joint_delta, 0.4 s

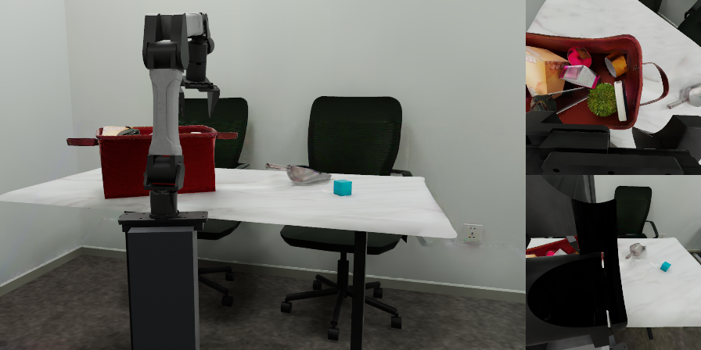R joints -13 97 107 -84 -9 -27, 304 -63 236, 29 9 -95, 27 -96 -1, 74. Camera -1078 -147 303, 98 -8 -18, -8 -100 0

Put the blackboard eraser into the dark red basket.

R499500503495497498501
